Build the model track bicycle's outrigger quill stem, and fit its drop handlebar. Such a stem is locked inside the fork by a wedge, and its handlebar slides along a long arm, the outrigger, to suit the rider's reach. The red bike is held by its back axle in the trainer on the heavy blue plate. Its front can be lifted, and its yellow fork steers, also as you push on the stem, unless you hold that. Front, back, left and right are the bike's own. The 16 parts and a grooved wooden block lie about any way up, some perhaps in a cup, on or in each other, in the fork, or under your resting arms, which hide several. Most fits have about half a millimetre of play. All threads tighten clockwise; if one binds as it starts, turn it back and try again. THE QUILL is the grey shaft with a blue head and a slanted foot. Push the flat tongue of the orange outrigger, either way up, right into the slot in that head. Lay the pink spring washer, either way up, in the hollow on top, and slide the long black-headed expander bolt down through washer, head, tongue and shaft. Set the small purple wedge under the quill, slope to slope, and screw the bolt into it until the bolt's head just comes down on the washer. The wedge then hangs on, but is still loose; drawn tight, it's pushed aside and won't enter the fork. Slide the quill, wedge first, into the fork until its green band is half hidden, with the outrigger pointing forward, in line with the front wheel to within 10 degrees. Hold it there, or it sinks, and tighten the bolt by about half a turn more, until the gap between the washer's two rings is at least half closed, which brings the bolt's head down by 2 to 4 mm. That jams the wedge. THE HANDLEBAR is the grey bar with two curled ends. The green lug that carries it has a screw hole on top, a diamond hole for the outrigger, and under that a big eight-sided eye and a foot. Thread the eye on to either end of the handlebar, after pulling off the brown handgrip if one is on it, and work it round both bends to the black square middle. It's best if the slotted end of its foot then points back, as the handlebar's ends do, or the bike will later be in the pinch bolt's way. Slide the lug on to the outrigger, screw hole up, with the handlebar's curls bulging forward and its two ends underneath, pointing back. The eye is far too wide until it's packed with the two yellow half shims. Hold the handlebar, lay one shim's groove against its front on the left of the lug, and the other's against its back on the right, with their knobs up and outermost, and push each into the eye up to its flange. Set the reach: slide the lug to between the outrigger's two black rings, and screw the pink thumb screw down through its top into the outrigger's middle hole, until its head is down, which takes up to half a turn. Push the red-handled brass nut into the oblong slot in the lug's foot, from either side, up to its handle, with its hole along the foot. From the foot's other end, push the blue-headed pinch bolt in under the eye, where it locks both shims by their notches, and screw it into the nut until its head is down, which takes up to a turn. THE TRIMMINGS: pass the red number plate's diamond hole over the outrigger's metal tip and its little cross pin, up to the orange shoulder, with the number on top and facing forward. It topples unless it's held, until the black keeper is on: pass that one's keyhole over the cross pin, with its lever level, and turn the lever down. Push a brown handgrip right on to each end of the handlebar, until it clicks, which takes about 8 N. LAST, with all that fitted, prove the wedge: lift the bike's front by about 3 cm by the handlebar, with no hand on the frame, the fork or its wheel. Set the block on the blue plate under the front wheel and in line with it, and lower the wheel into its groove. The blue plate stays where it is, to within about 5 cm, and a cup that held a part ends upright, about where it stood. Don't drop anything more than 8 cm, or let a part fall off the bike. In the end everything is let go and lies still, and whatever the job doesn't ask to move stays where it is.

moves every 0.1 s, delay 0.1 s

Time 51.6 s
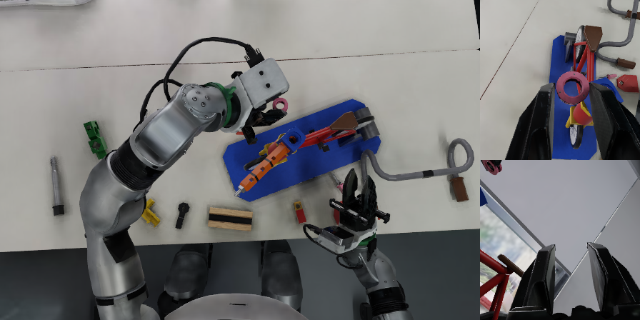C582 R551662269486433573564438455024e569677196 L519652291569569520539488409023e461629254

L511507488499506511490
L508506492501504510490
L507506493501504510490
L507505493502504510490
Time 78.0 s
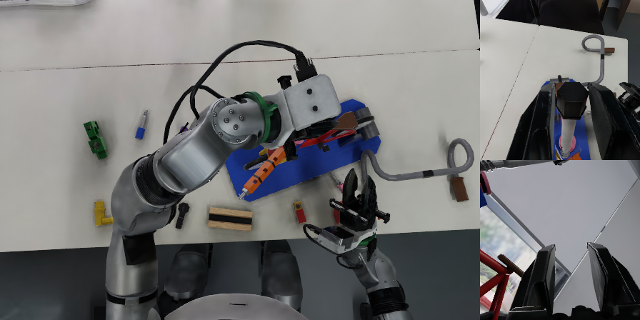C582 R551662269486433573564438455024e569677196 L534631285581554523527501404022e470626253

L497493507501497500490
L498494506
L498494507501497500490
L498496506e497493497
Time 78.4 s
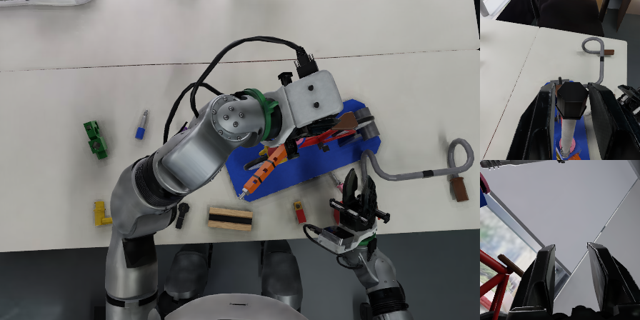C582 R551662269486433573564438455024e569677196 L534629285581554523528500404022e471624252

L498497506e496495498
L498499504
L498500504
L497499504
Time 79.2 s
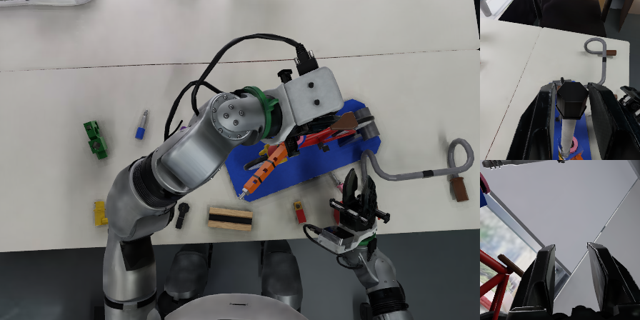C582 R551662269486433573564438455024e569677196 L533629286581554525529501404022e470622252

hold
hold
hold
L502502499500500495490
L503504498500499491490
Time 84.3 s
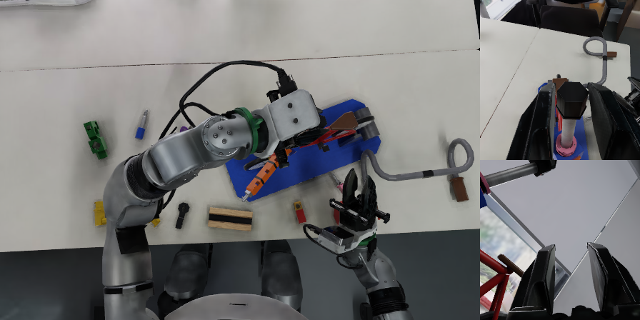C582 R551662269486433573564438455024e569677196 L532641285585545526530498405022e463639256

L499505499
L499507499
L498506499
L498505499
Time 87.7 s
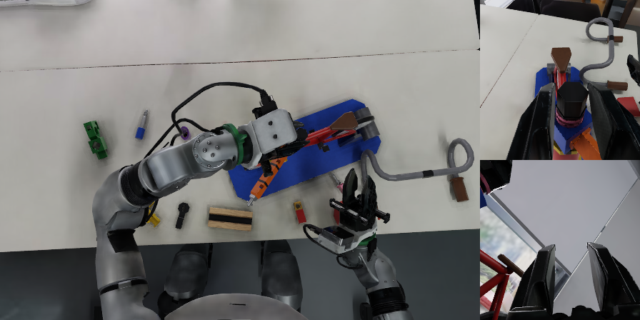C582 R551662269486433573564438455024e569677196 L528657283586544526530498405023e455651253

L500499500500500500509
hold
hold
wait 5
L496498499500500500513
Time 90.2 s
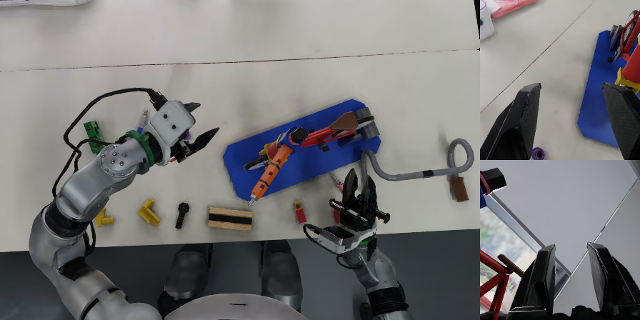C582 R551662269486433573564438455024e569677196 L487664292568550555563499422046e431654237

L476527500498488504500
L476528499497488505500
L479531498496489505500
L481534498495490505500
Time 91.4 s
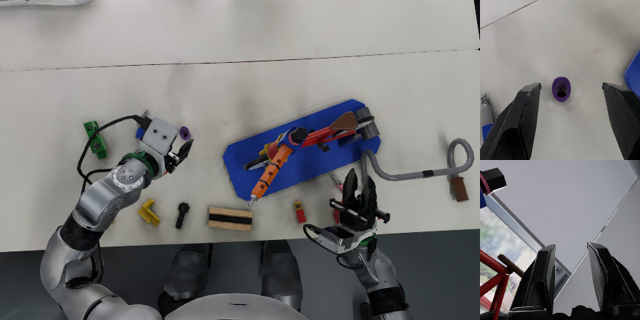C582 R551662269486433573564438455024e569677196 L471695291541567562584499446046e430666228

L495519497497497503500
L495517497497498502500
L496515496498498502500
L496513497498498502500
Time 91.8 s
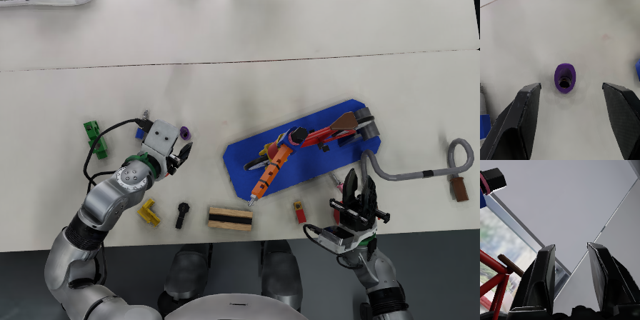C582 R551662269486433573564438455024e569677196 L470700290537569562586499449046e431668228

L497513496498499501500
L497513497497499501500
L497512496
L498509496
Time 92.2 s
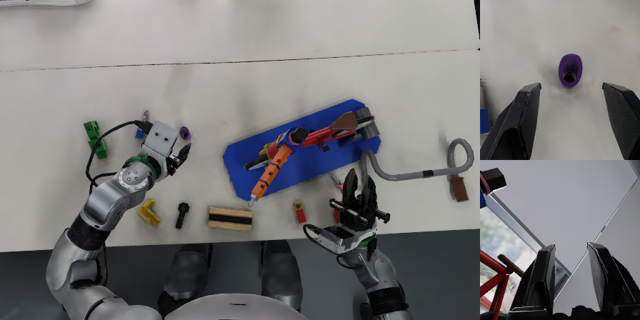C582 R551662269486433573564438455024e569677196 L469703290535571561587499451046e431669227

L499505497
L499504497
L499504497
L499504497
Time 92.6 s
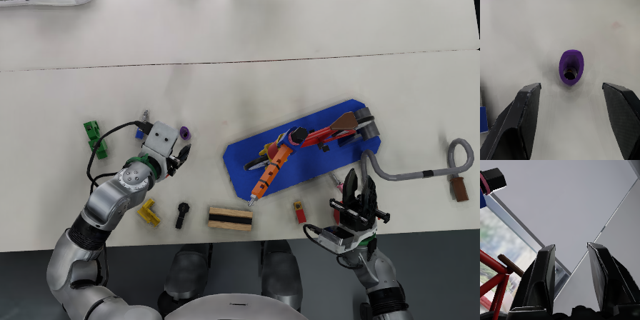C582 R551662269486433573564438455024e569677196 L469704290535571561587499451046e431669227

L500502498
hold
hold
hold
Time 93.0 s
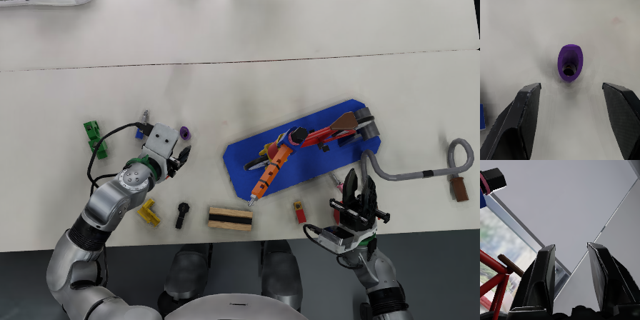C582 R551662269486433573564438455024e569677196 L469705289535572560587499451046e431669227

hold
L503505505500503500500
L505509510500505500500
L504511514501506500500
L503509510501505500500
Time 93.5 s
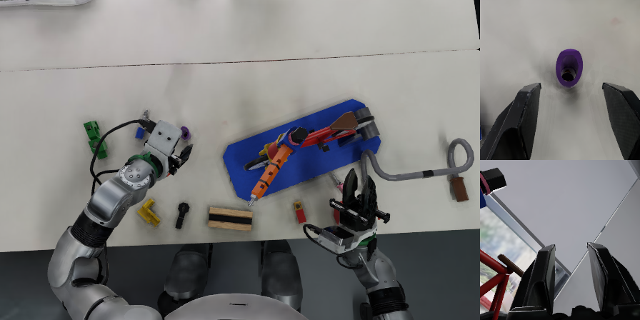C582 R551662269486433573564438455024e569677196 L470706291537572559585499447046e432669228

L503508508
L504506507
L504505507
L503504506
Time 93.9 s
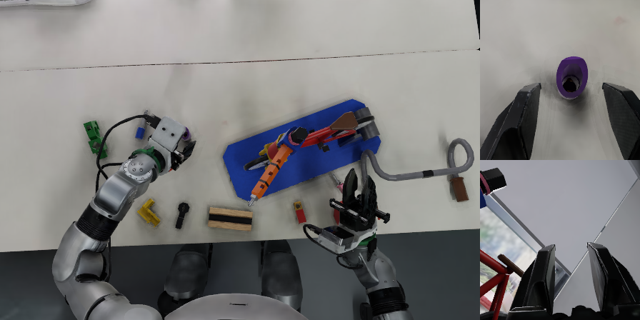C582 R551662269486433573564438455024e569677196 L471710293539572558583499444046e433670230

L503504506
L504504507
L503503506
L502501504
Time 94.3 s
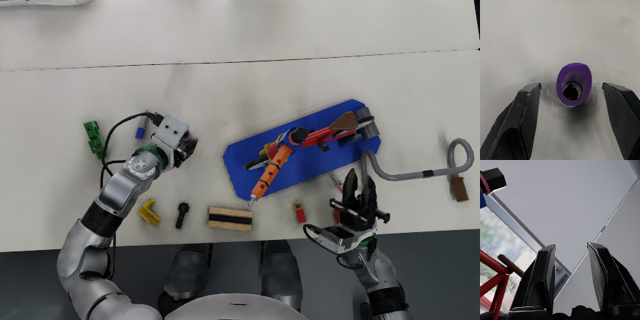C582 R551662269486433573564438455024e569677196 L472712295539572558583499445046e435671231

L501499502
L502498502
L502498502
L501498502
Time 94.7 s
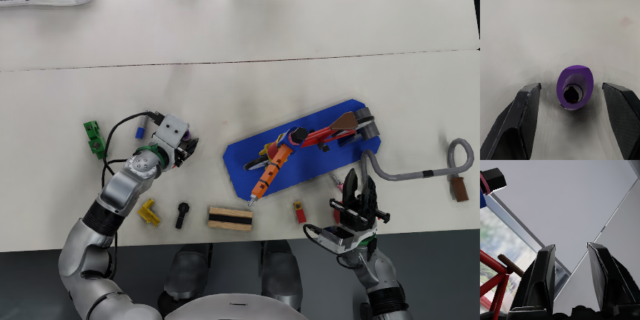C582 R551662269486433573564438455024e569677196 L472712295539572558583499445046e435671231

hold
hold
hold
L500500500500500500460
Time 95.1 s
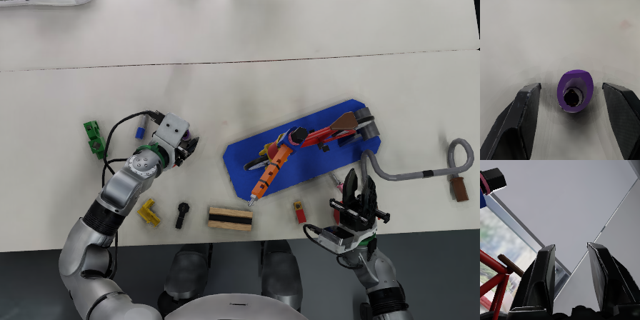C582 R551662269486433573564438455024e569677196 L472712296539571558583499444046e435671231

L500500500500500500460
L500500500500500500470
L500500500500500500480
L500500500500500500480
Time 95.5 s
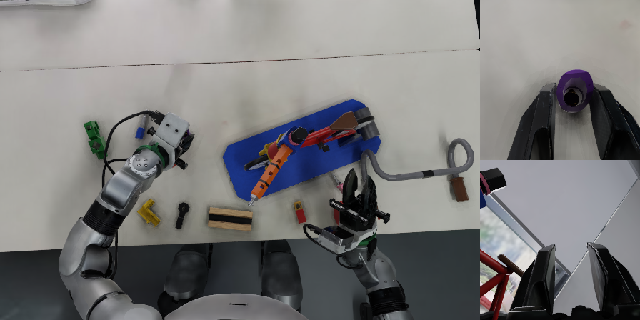C582 R551662269486433573564438455024e569677196 L472711296539571558583499444021e435670232

L500500500500500500480
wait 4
L500495500
L500490500
L500480498499501501490
L499473498499501502490
L497477492497507506490
L496485486495511510490
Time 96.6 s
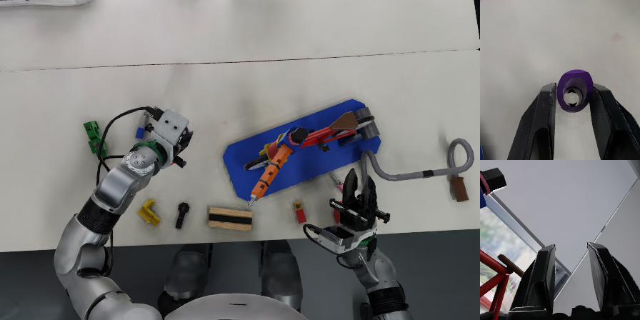C582 R551662269486433573564438455024e569677196 L472705296539572557582501442021e434667233

L497493480495515513490
L502498473494517513490
L510501468497518508490
L517502465499518503490
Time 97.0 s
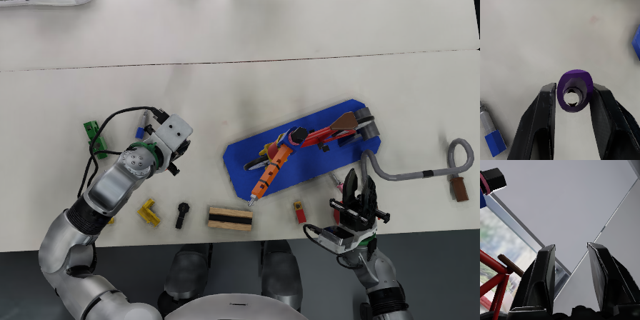C582 R551662269486433573564438455024e569677196 L472701289538580547569508429021e431661234

L516502473500514500490
L518498474501510496490
L519497471500507493490
L521496466500507491490
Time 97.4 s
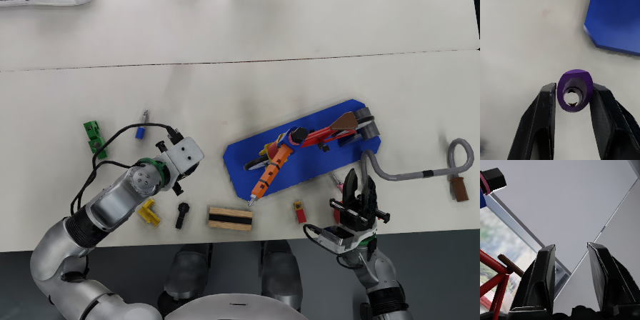C582 R551662269486433573564438455024e569677196 L478701279546580539557508418021e429661232

L528497474500506492490
L534502481498505494490
L536507484496504495490
L533511482496505498490
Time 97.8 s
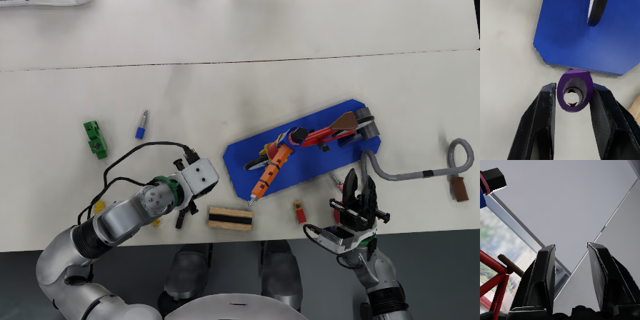C582 R551662269486433573564438455024e569677196 L489700270557574535551502414021e430665230

L533512480496507499490
L533511481497508499490
L533511479498509500490
L532511479499509501490
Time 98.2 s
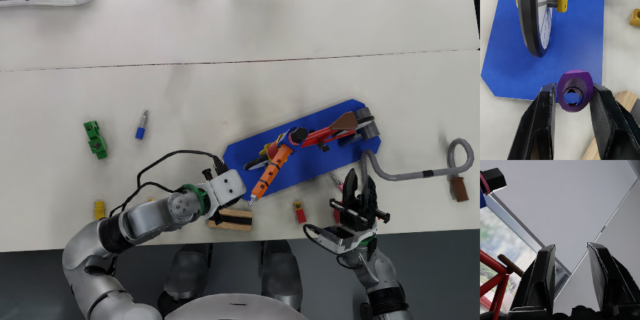C582 R551662269486433573564438455024e569677196 L502703264562573528543497410021e438671234

L524509483499507501490
L520508484499506501490
L517507485500506502490
L518505484500507501490
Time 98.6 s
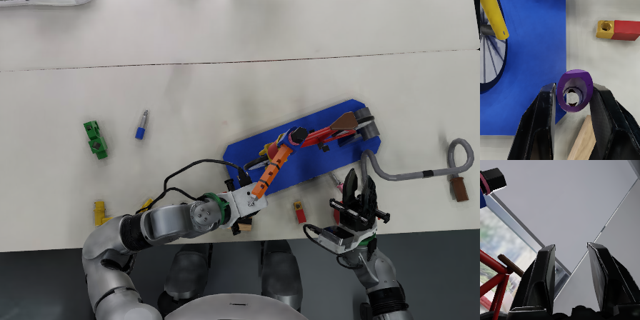C582 R551662269486433573564438455024e569677196 L512705259565573522535497406021e444675236

L511505489500505502490
L510504493500504501490
L510504496500504501490
L507504497500503501490
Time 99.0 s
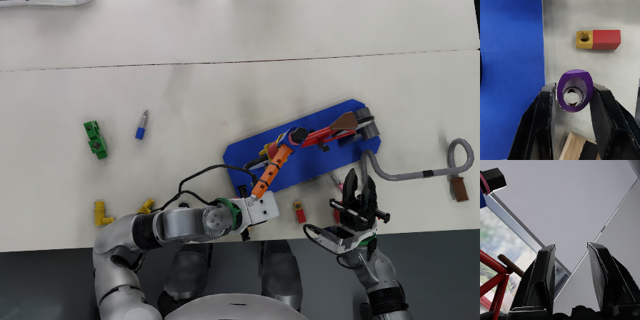C582 R551662269486433573564438455024e569677196 L517705256566573519529499404021e448676238

L504506497
L502508497
L501509497
L501511496
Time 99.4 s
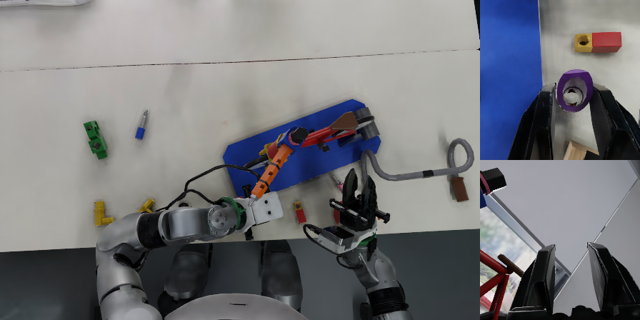C582 R551662269486433573564438455024e569677196 L518707256566573518527500404021e449676238

L500511497
L500509497
L500505497
L500503496
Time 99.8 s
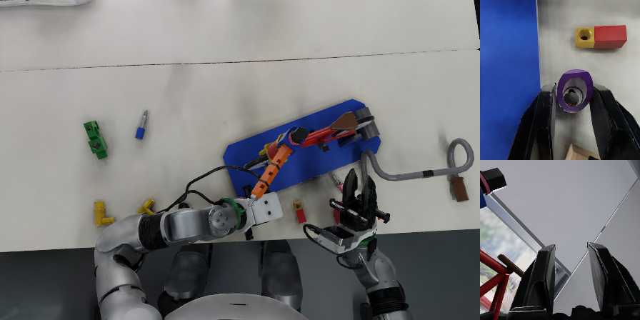C582 R551662269486433573564438455024e569677196 L518709256566573518527500404021e449676238

L500503497
L500503497
L500503497
L500501497
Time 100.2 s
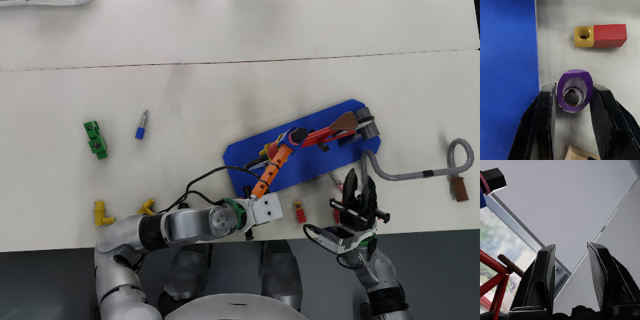C582 R551662269486433573564438455024e569677196 L518710256566573518527499404021e449676237

L500501498
hold
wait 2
L500502499
L500503500
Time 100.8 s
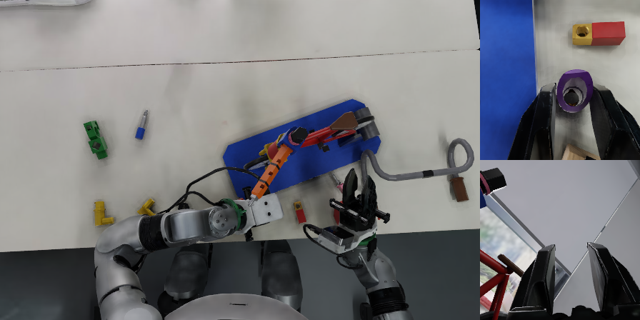C582 R551662269486433573564438455024e569677196 L518710255566573517527499404021e449677237

L500505501
L500506502
L499506502
L499506502
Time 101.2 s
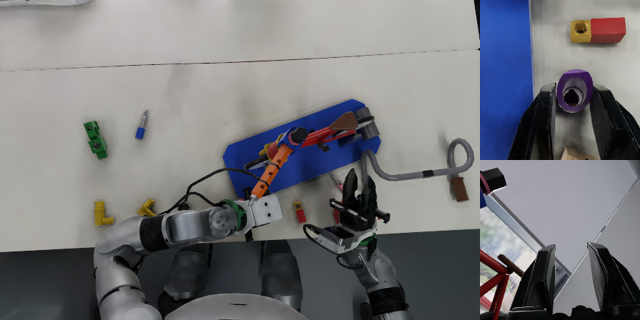C582 R551662269486433573564438455024e569677196 L519712255566573517527499404021e449677237

L499505502
L498504501
L500500500500500500490
hold
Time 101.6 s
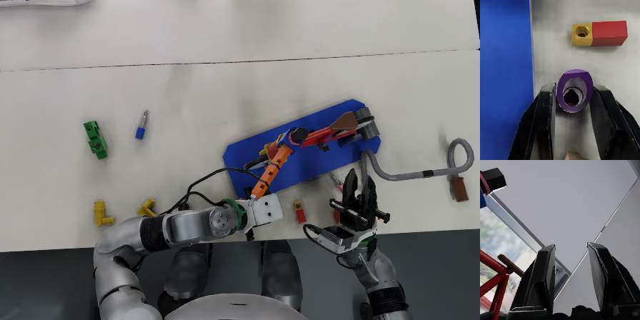C582 R551662269486433573564438455024e569677196 L519712255567572518526499404021e448677237

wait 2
L500500500500500500514
L500500500500500500512
L500500500500500500509
hold
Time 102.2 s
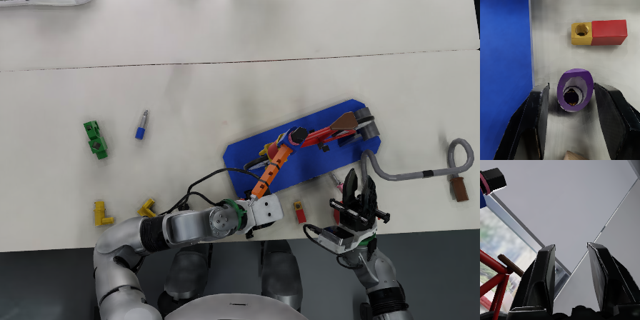C582 R551662269486433573564438455024e569677196 L519712255567572517526499404032e448677237

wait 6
L496496500
L493493498
L486485496
L482480494
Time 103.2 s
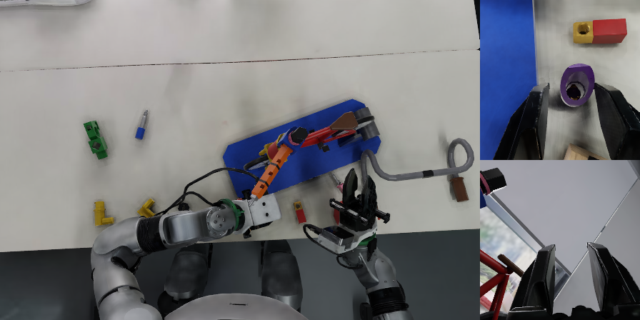C582 R551662269486433573564438455024e569677196 L517710255567572518526499404032e447676236

L473484502497500502500
L468490510495501504500
L472495512495501504500
L474492513495501502500
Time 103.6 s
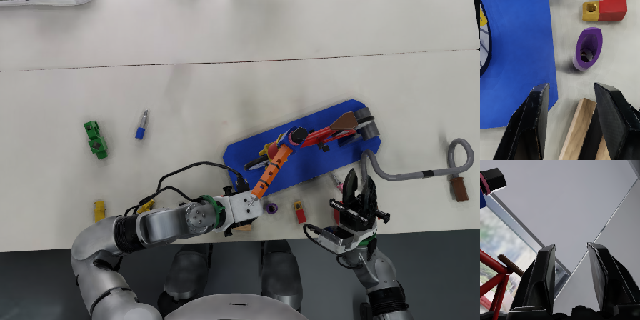C582 R551662269486433573564438455024e569677196 L507706257564575515526498403032e439671236

L471489514496501502500
L466487517496501503500
L463477520499502503500
L459469523501503504500
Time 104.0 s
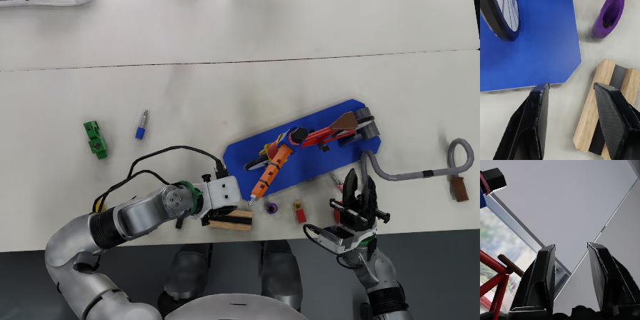C582 R551662269486433573564438455024e569677196 L496702261561579509524493403032e433661235

L462460525506507505500
L468457525510510506500
L477460523514511506500
L483467520516511507500
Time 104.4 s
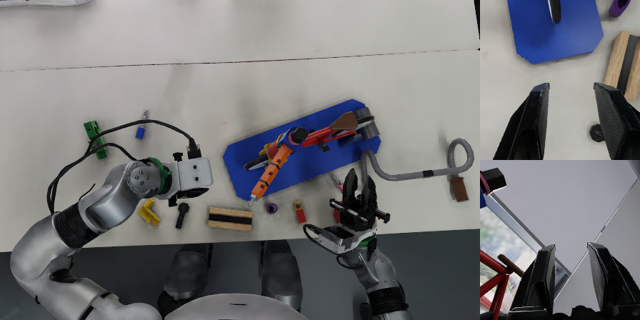C582 R551662269486433573564438455024e569677196 L484689269557582510514502401032e428649234

L489472519517511507500
L492474520518510508500
L496475519518509508500
L497476519519508508500
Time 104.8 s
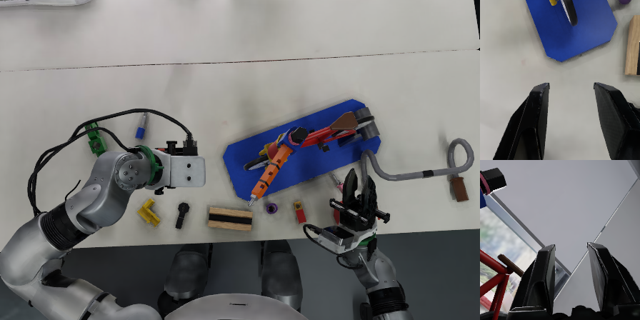C582 R551662269486433573564438455024e569677196 L481679274552584517497522402032e427643234

L499476519519508507500
L501476519520508507500
L503473519521507505500
L504471519522505504500
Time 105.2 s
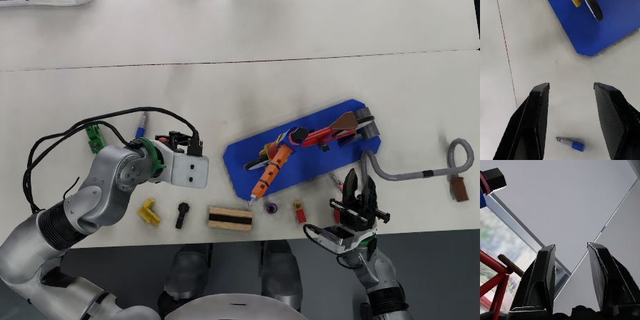C582 R551662269486433573564438455024e569677196 L482671279548582531484542411032e428640235

L500465519521500500500
L495459519521495496500
L494460511520497495500
L495463503520501496500
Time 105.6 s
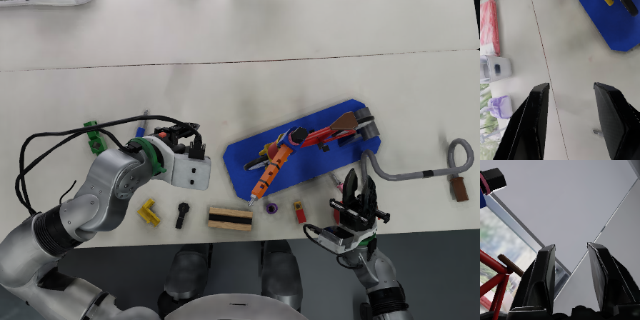C582 R551662269486433573564438455024e569677196 L483661284548574548481562424032e428638234

L504474497518508501500
L511480495516512504500
L515485495516514507500
L515488495516514507500
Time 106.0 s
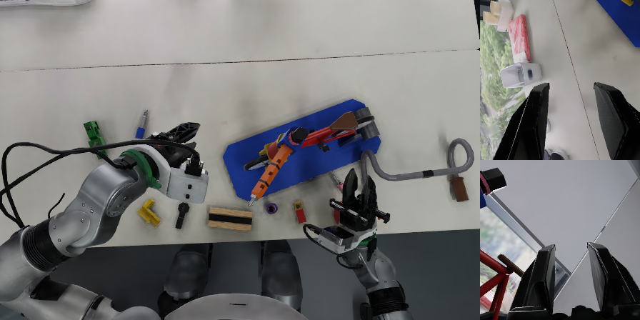C582 R551662269486433573564438455024e569677196 L485654282552565555473574439032e426636231

L515491495515515508500e502504505
L515493494514515508500e503505506
L515493494514514508500
L514493493514514508500
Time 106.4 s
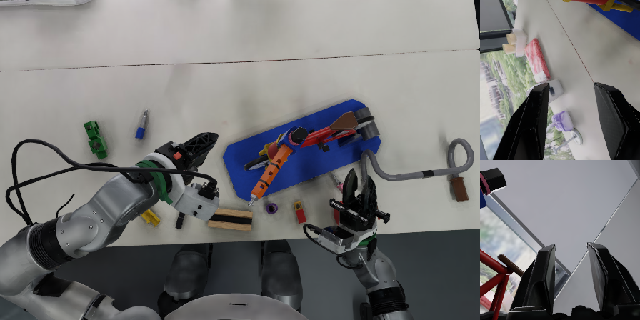C582 R551662269486433573564438455024e569677196 L491652278558561554455579459032e427637232

L514496492514514509500
L513499491513515509500
L513501491512515509500
L513501490512515509500
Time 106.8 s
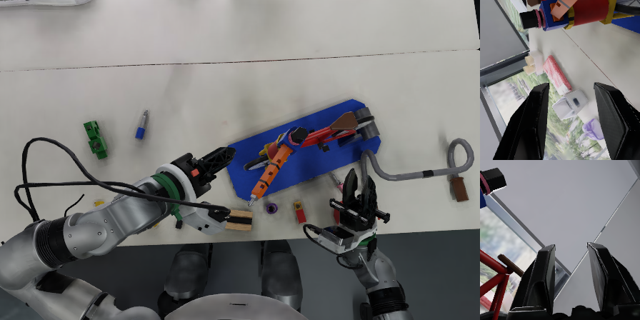C582 R551662269486433573564438455024e569677196 L497652274563559551440578483032e428638234

L513502490512515509500
L511504489512514510500
L510506489512514510500
L510506488511515510500
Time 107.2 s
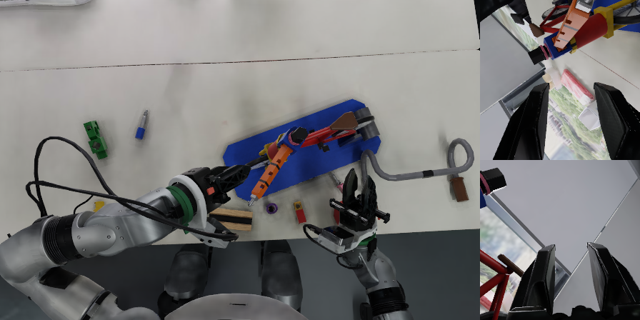C582 R551662269486433573564438455024e569677196 L502653268566559547431572507032e429638236

L509508488511515510500
L507509488511515510500
L507510497507509507500
L509508504504504503500
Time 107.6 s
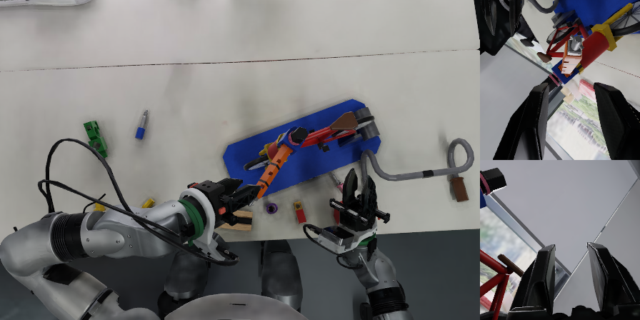C582 R551662269486433573564438455024e569677196 L506656263568561541427561531032e431638239

L508507509
L505506511
L503504511500498500500
L503504510
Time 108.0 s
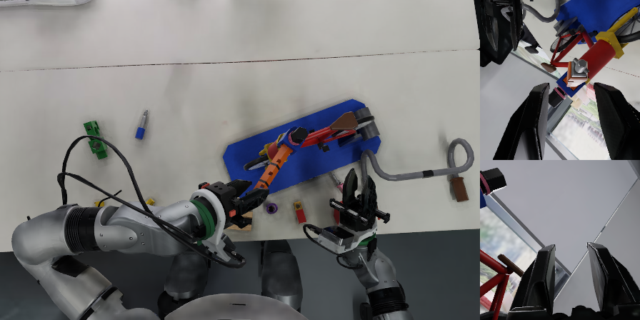C582 R551662269486433573564438455024e569677196 L510659262568562539427558536032e434640242

L503504510e506508506
L504504509501498500500e506508506
L502502509
L500498509
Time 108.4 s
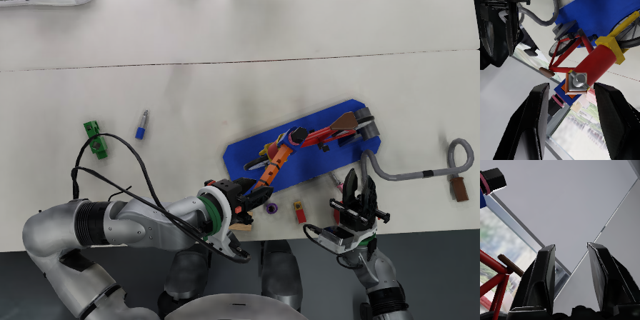C582 R551662269486433573564438455024e569677196 L511662263568562539427558536032e435642244

L499498507
L499499506
L499499506
L499498506
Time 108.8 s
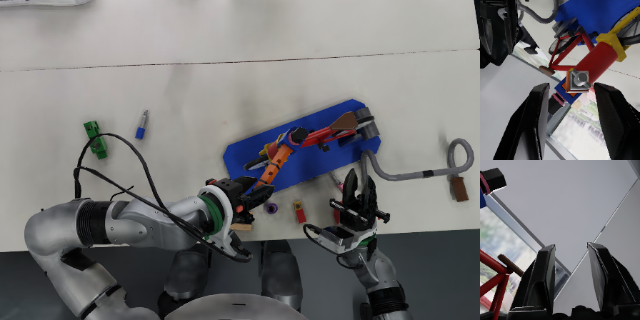C582 R551662269486433573564438455024e569677196 L512662264568562540427557536032e436643244

L499498505
L499499503
hold
hold
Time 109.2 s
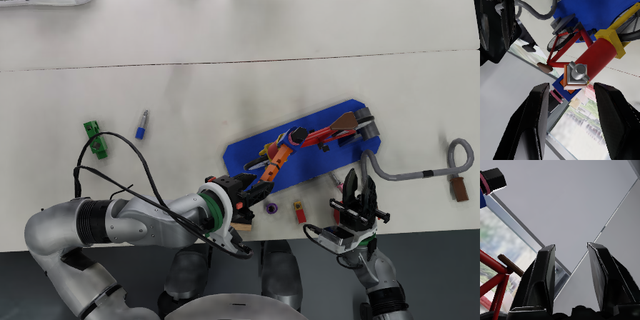C582 R551662269486433573564438455024e569677196 L511661265567562541426558535032e436643244

hold
L503503504
L507505506
L508506507501499500500
L507506506
L505505506502498500500
